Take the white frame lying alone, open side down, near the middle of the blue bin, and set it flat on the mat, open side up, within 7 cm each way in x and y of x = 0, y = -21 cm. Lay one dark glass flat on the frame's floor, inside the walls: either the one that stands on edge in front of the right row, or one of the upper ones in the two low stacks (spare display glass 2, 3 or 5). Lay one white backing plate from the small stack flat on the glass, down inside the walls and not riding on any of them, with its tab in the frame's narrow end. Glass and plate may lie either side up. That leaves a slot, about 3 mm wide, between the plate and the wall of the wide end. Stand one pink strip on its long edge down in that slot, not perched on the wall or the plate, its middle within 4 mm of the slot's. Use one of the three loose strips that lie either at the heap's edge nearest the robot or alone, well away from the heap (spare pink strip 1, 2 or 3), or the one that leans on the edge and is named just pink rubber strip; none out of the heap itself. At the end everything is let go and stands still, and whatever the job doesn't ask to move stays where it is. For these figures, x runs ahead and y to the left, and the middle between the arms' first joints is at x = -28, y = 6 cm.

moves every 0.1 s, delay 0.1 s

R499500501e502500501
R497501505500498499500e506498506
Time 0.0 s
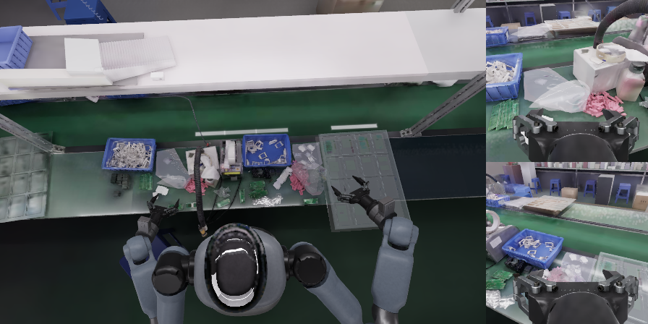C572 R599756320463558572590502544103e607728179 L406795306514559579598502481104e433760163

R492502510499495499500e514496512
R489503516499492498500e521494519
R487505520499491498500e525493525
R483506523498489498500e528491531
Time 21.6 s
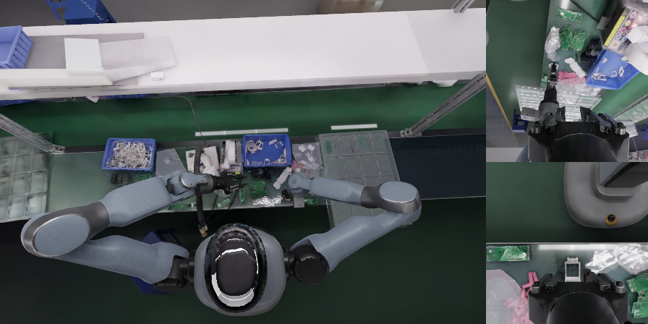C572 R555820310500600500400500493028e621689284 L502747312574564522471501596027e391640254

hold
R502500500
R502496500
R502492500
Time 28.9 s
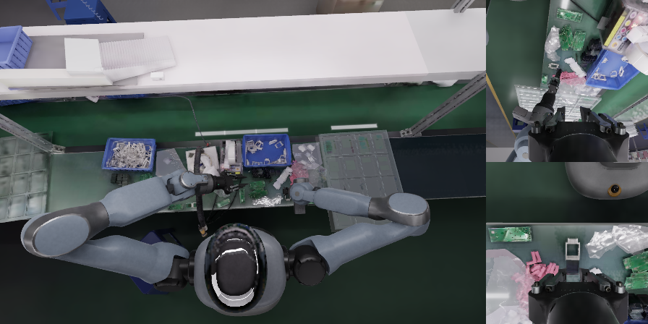C572 R555815317498597525400500492023e626690274 L502747312574564522471501596027e391640255

R500507493
R500504493
R499502496
R499502497
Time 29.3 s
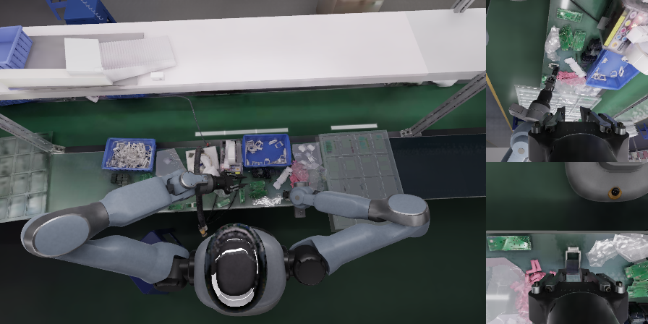C572 R555817315498597525400500492023e626691274 L502747312574564522471501596027e391640255

R499501498
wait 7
R500501498
R500502497500499500500
R501503497
R501502497
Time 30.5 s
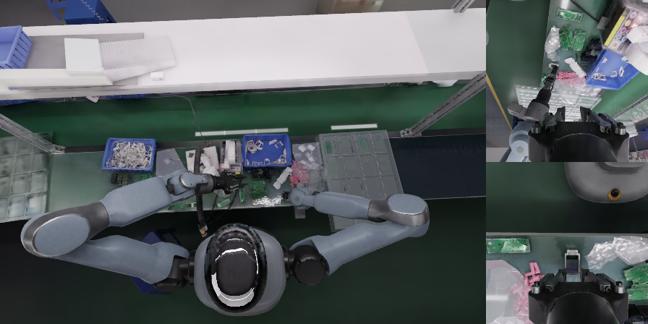C572 R555818314498597524400500492023e626692274 L502747312574564522471501596027e391640255

R501502497
R501503498
R501502497
R501501498
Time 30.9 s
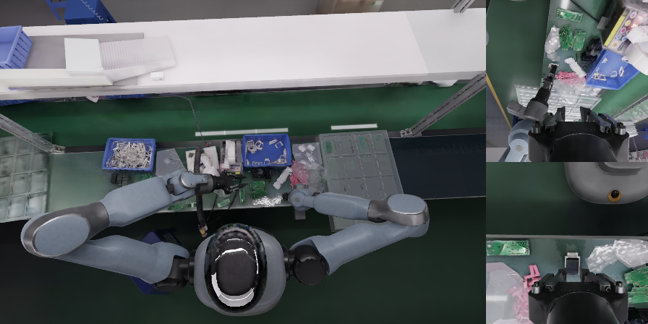C572 R555818313497597524400500491023e626692274 L502747312574564522471501596027e391640255

R501500497
R502500497
R502500497
R502500498
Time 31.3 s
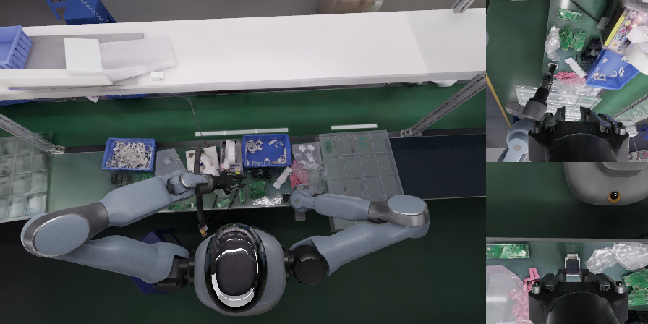C572 R555819311497597524400499491023e627692273 L502747312574564522471501596027e391640255

R501499500
hold
hold
R501499502
R501499502
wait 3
R500500500500500500514
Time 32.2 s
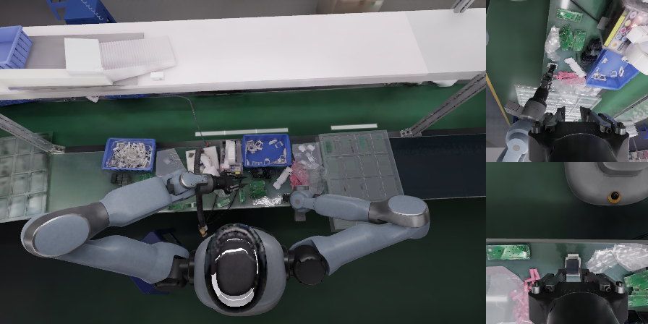C572 R555818311498597524400500491023e627692273 L502747312574564522471501596027e391640255

R500500499500500500509
R500500499500500500506
R500500498
R501496499
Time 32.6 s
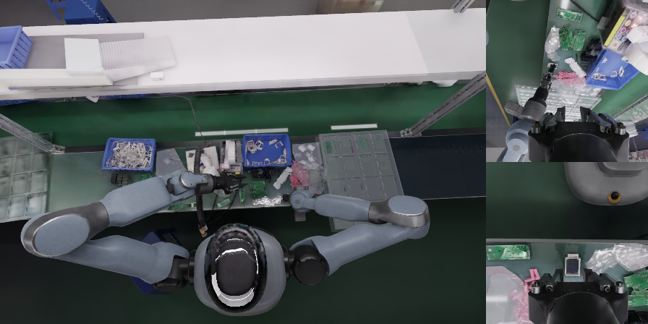C572 R555818311498597524400500491032e627692272 L502747312574564522471501596027e391640255

R501492499
R496488502498495499500
R491485506497490499500
R483489520494480498500
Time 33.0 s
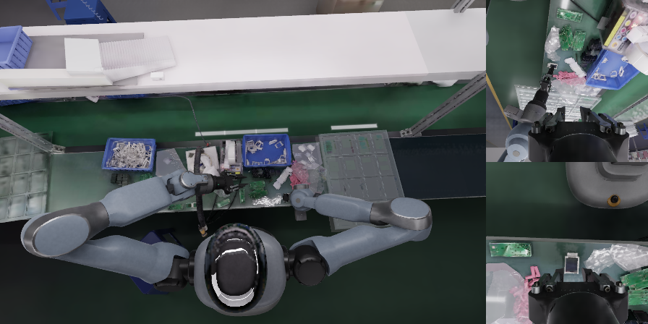C572 R554815311497598522401500487032e626690273 L502747312574564522471501596027e391640255

R478497527491473496500
R478499534491470494500
R478501531490470495500
R484507527493478496500
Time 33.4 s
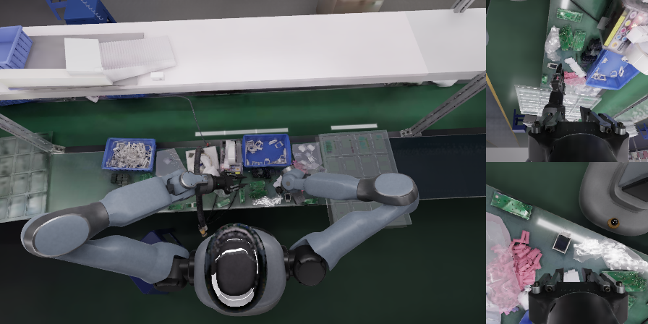C572 R544813320496600507414500448032e613681291 L502747312574564522471501596027e391640255

R489513520495485497500e455484538
R495515508496492498500e462482527
R504511506
R504507501
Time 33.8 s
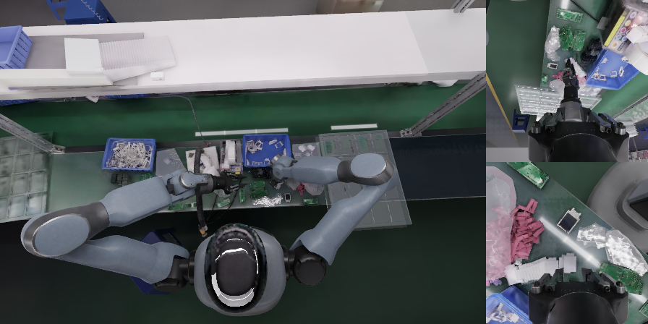C572 R539817326499600500426499433032e598676304 L502747312574564522471501596027e391640255

R501503499e494496503
Re494495502
hold
hold
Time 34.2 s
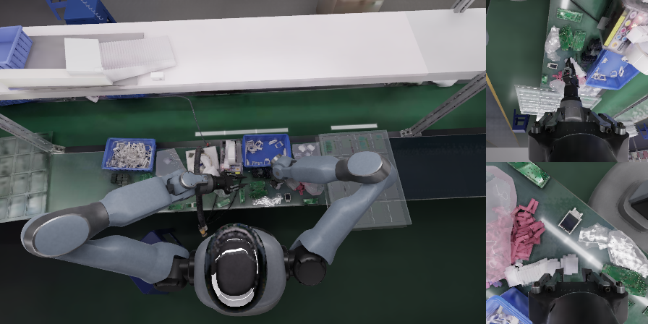C572 R540818326500600500426500433032e596675305 L502747312574564522471501596027e391640255

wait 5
R501500499500500500494
R501499499500500500494
R501497498500500500488e487483501
R502495497500500500488e483478501
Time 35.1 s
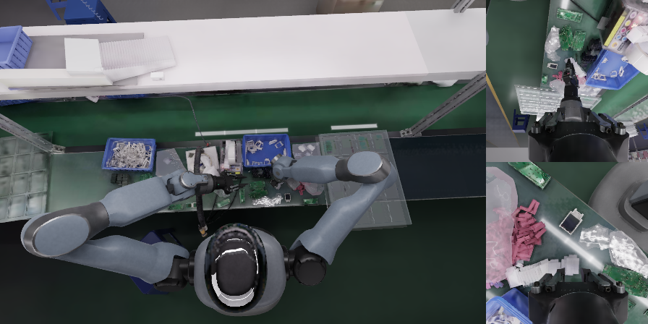C572 R540818326500600500425499433026e596674305 L502747312574564522471501596027e391640255

R510495491501499500488
R515497484500500500490
R524500472499501500491e507486486
R530501468500500500493e509483482
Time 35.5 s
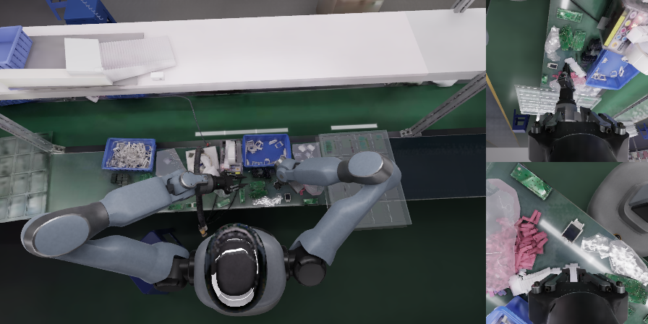C572 R545816322499600500425500434010e595669302 L502747312574564522471501596027e391640255

R528504469499499500495
R518507475
R509506486e499498499
R503504492e492496505
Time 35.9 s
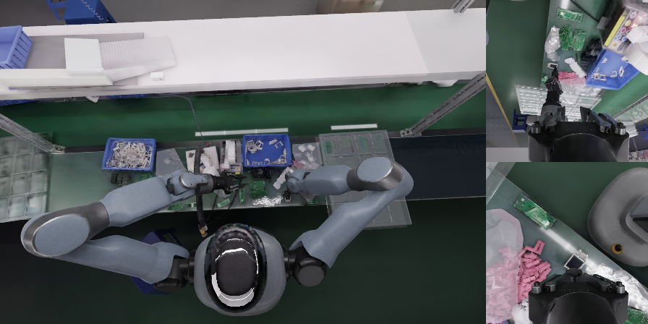C572 R555818313499600500426499433000e599665297 L502747312574564522471501596027e391640255

R500502498
R499501498
R499500498
hold
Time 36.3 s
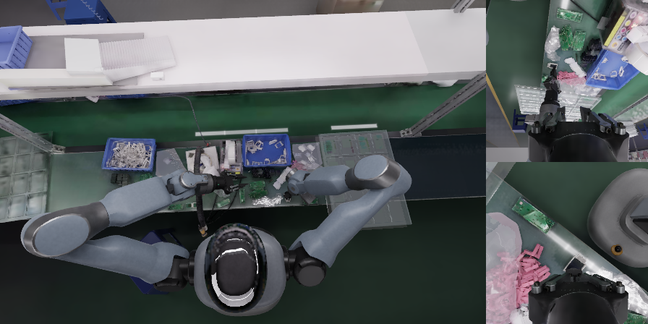C572 R555819312499600500426499433000e597665298 L502747312574564522471501596027e391640255

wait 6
R500501500
R500503500
R500503500
R501502500
Re494498504
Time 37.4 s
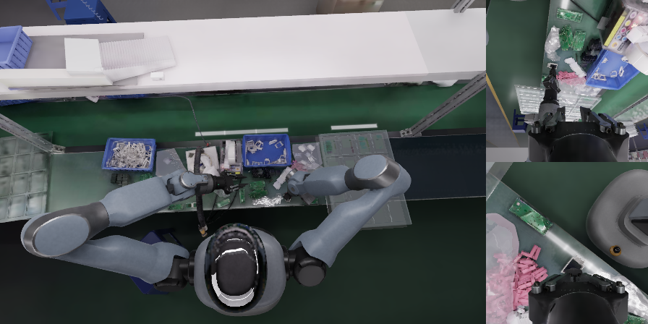C572 R555820311499600499426499433000e597665299 L502747312574564522471501596027e391640255

R501501500e493497504
R502501498
R502501498
R502501497
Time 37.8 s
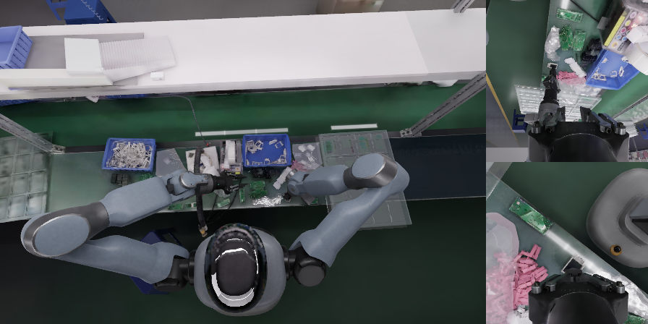C572 R555820311499600500426499433000e595664299 L502747312574564522471501596027e391640255

R502501496
R502501496
R502501496
R502501496
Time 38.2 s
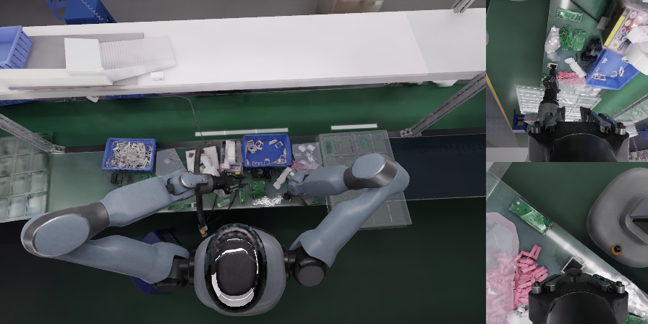C572 R555820311499600501426500433000e595664299 L502747312574564522471501596027e391640255

R502501496
R502501496
R502501496
R502501497
R502501497
R502501496
R502501495
R502501494
R502501494
R502501494
R501501494
R501501494
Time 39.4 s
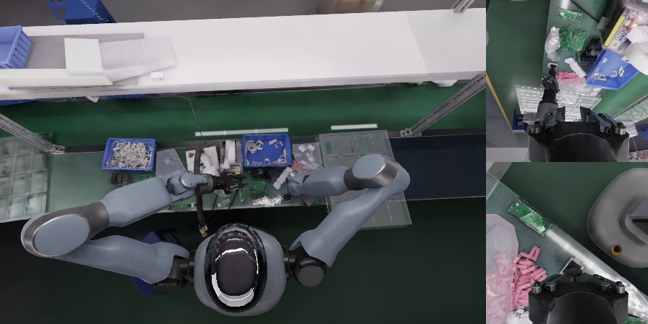C572 R555820310499600501426500433000e596664299 L502747312574564522471501596027e391640255

R501501495
R501501496
R501501496
R501501496
R501501497
R501501497
R501501497
R501498498
R501495499
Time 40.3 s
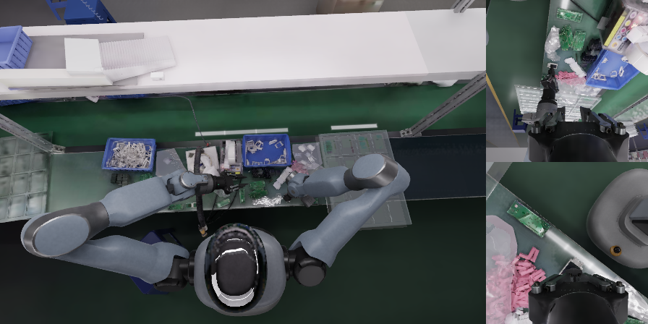C572 R555820309499600500426500433000e595664299 L502747312574564522471501596027e391640255

R501495502500489499509
R499495509501478500509
R499496510501471500508
R501497512501467500500
